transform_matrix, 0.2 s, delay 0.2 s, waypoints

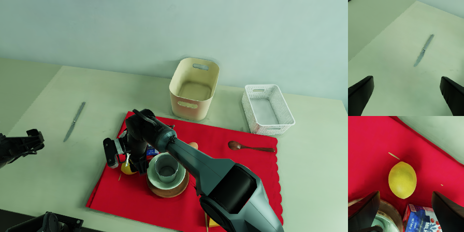R 255 138 88, -2 25 -97, 85 51 12, 75. L 188 424 218, 62 41 -67, 56 -83 1, 99. Camera 5 -45 694, 59 11 -80, 18 -98 0
right matrix: -0.520 0.854 -0.015 0.255 0.825 0.507 0.250 0.138 0.222 0.118 -0.968 0.088; gripper: 0.075
left matrix: 0.553 0.557 0.620 0.188 0.379 -0.830 0.408 0.424 0.742 0.010 -0.670 0.218; gripper: 0.099

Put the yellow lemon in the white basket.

right matrix: -0.523 0.852 -0.030 0.251 0.821 0.513 0.249 0.139 0.228 0.105 -0.968 0.088
left matrix: 0.547 0.557 0.625 0.189 0.374 -0.831 0.412 0.423 0.749 0.008 -0.663 0.218; gripper: 0.100
